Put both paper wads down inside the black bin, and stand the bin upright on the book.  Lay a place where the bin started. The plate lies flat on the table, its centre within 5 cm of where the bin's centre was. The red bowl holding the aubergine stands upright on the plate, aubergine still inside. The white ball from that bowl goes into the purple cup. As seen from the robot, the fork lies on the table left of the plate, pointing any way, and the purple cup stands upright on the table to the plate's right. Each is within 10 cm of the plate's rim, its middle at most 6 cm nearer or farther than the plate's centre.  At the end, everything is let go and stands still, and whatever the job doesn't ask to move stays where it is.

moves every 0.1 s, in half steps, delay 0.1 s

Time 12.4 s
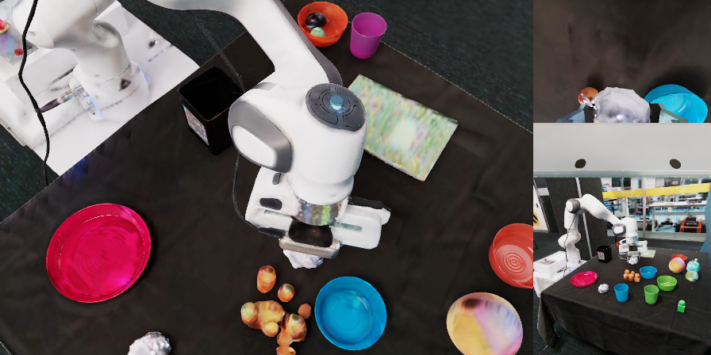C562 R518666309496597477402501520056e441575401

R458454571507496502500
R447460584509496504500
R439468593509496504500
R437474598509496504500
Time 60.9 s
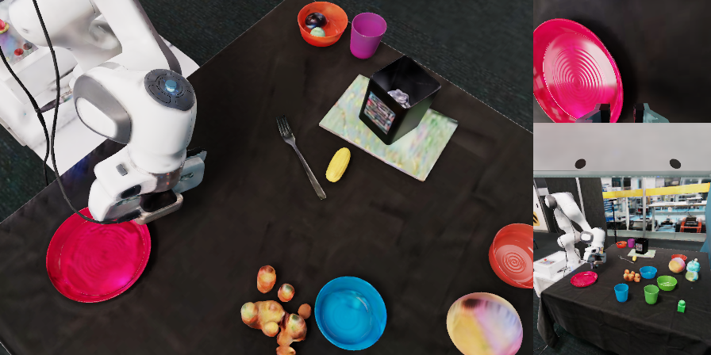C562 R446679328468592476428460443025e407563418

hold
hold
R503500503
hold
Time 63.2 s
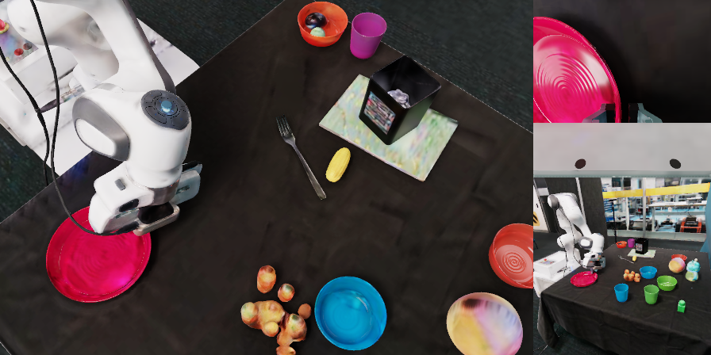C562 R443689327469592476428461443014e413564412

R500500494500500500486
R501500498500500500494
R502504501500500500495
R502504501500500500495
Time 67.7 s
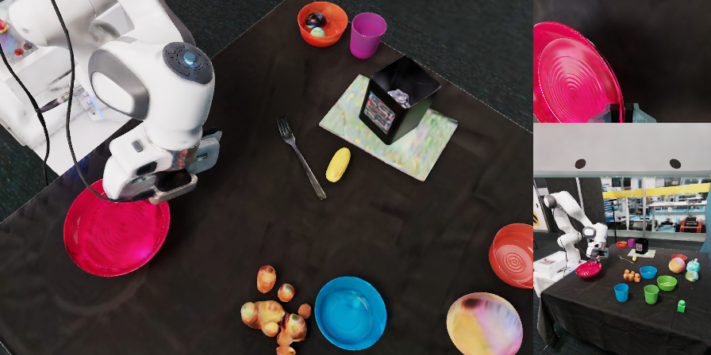C562 R454673336468592477427461444005e404562423

R548480594500510500496
R548480592498510501496
R548480592498510501496
R548480592498510501496
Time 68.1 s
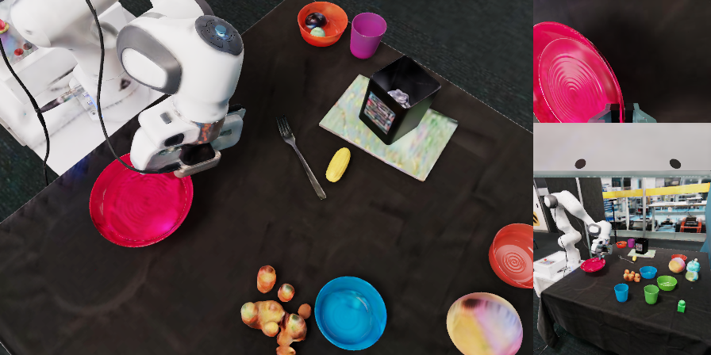C562 R464672348468592478425462446005e403562426

R547482590498510501496
R545482591498510501496
R545482589499510502496
R546480587499510502496
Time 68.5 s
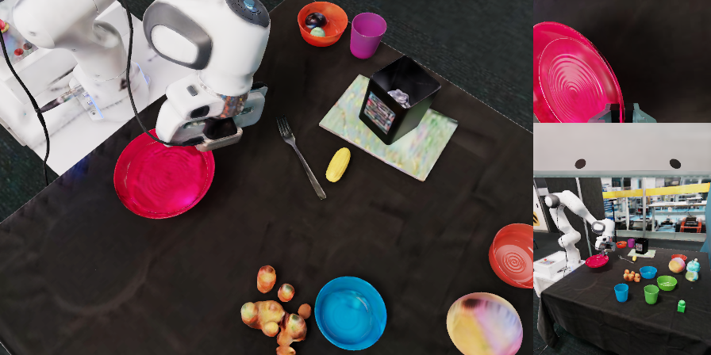C562 R473671360468592479423462449005e403562428

R547478584499512502496
R551476581499512502496
R553478581499512502496
R554480580499510502496
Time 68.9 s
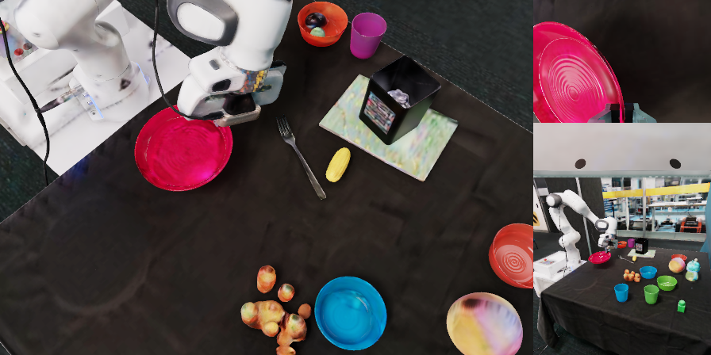C562 R481670372468593480421463451005e404562429

R554494578499512504496
R555506576500512506496
R549530567500512506496
R543546556500510506496
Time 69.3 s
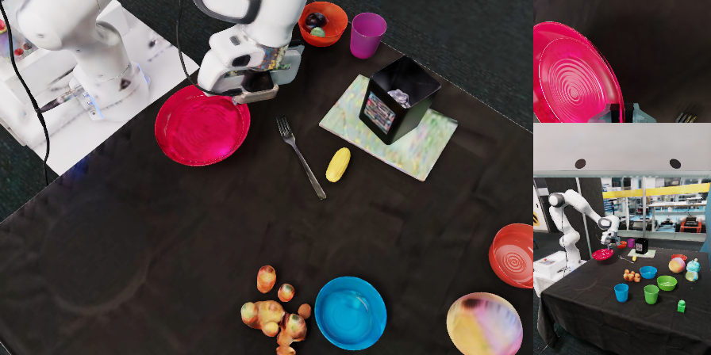C562 R489670384469593481419463453005e407562429

R530542537500508506496
R523546522499506504496
R516544512499506502496
R513540509
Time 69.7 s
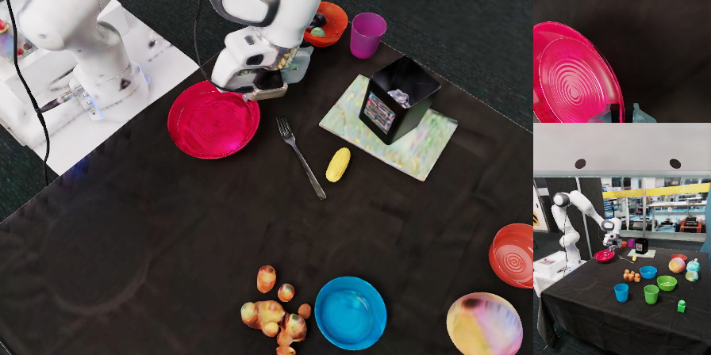C562 R493677390466592482419462455005e414562427

R510536507
R509526508
R506522505
R505518503
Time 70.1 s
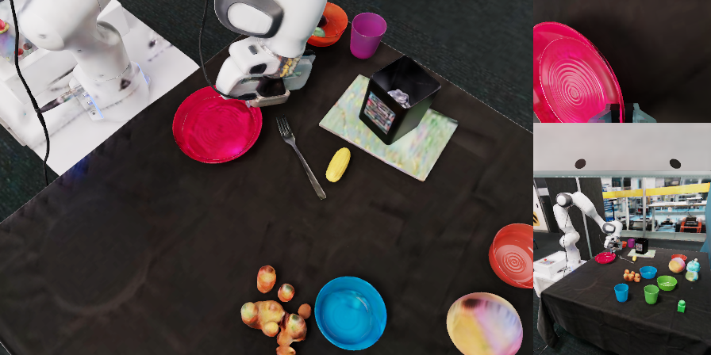C562 R494682391466593484419462455005e419563425

R504516501
R502516501
R502518499
R500518500
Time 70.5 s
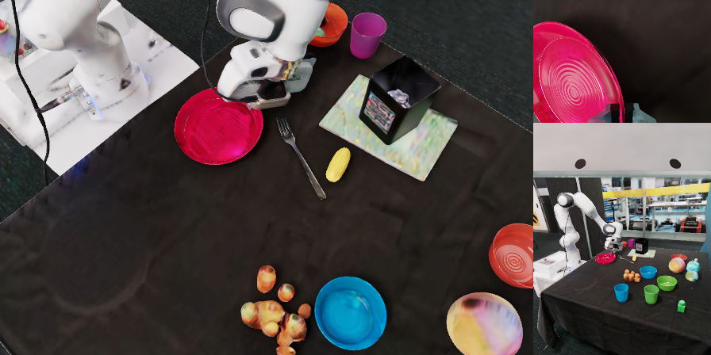C562 R495684391466593484419462455005e421563424

R500516500
R500514500
R500512500
R500512500
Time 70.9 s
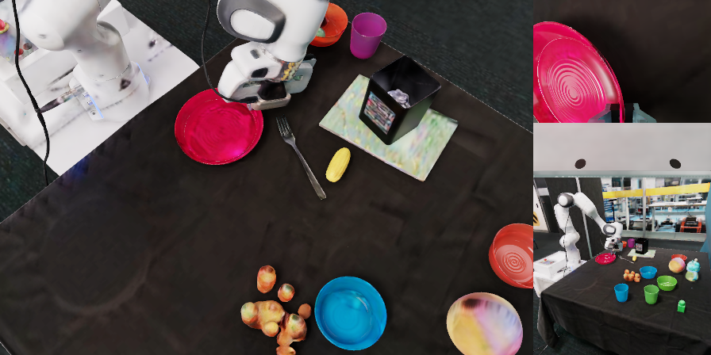C562 R495685391466592484419462456005e421563424

R500510500
R500508500
R498504499498500501517
R498502499500500500517
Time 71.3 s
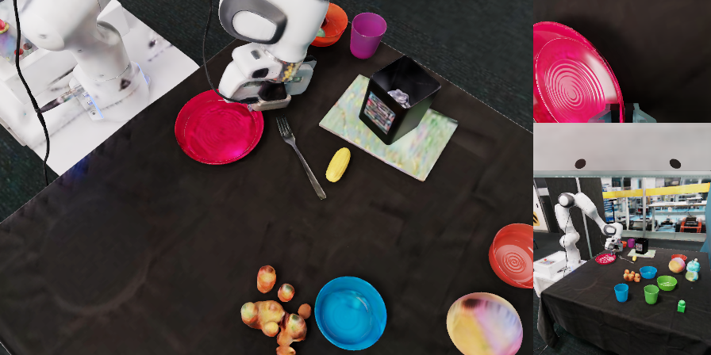C562 R495686391465592482419461457006e423564424

R498498499500500500512
R497492497
R498490499
R498488499
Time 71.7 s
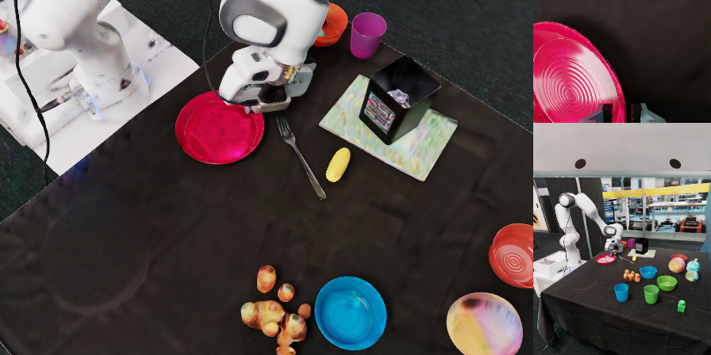C562 R495688391465592483419461457020e424564423

R499488498
R498488499
R498490499
R498492499
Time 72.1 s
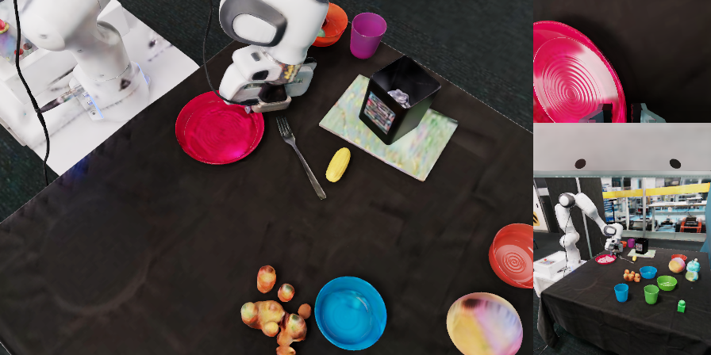C562 R495687391466592482418461457020e423564423

R496496501
R494498502
R494500502
R496500501
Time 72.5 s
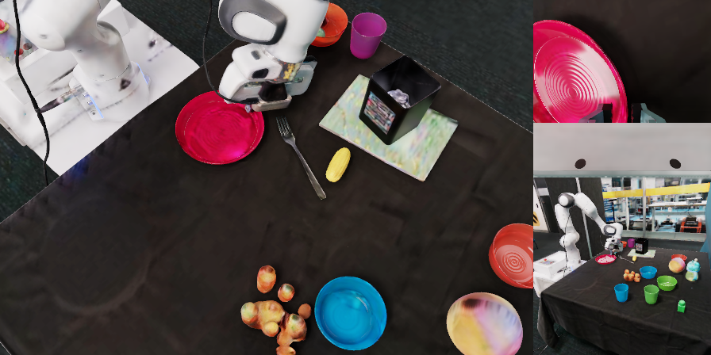C562 R495686391466592482418461457020e422564424

hold
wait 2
R504488501
R511474503
R529456492503500495516
